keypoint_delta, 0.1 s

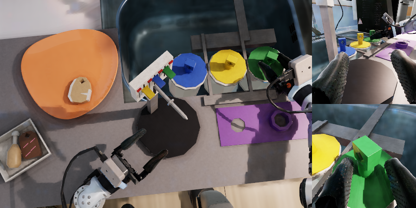R 284 765 311, -47 35 81, 87 3 49, 40. L -12 705 102, 74 -11 66, 66 -1 -75, 53. Camera 803, 0 97 26, 100 0 0

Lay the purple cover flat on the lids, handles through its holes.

R500498499496500497504501502 L500500500503500497497500503
